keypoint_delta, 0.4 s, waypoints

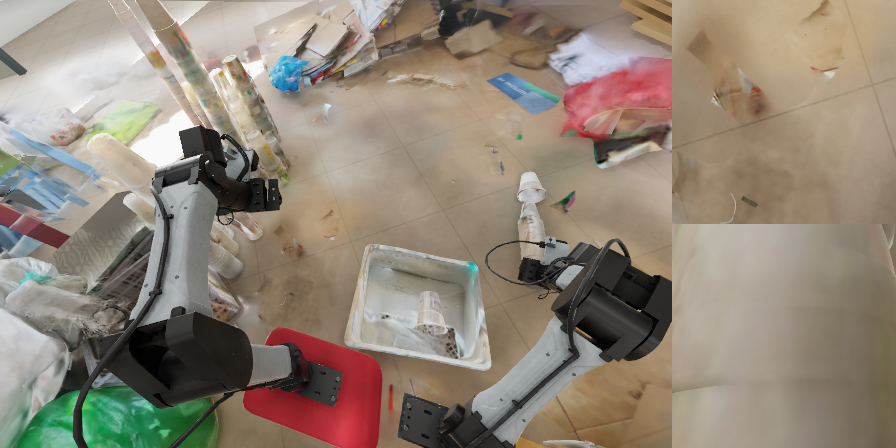R 457 852 278, 16 86 48, 94 1 -33, 65. L -268 483 361, 1 89 46, 100 -1 -1, 98. Camera 948, -15 86 50, 99 17 0

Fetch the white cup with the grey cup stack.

R502497503540498488464497515 L500500500504501499495500499
